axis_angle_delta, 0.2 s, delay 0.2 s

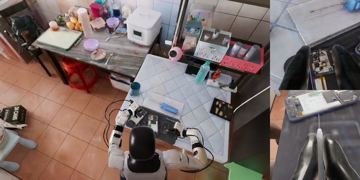R 226 -190 56, 34 79 -50, 90 -43 -7, 7. L 400 4 76, 54 -72 -44, -80 -60 -1, 27. Camera -160 27 1158, 55 1 -83, -1 -100 -2

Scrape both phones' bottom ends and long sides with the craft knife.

right position: 0.6 0.0 0.6; rotation: -0.02 -0.95 -0.33 1.6; gripper: 0.0
left position: 0.0 0.0 0.0; rotation: -0.65 -0.68 -0.34 0.1; gripper: 2.6
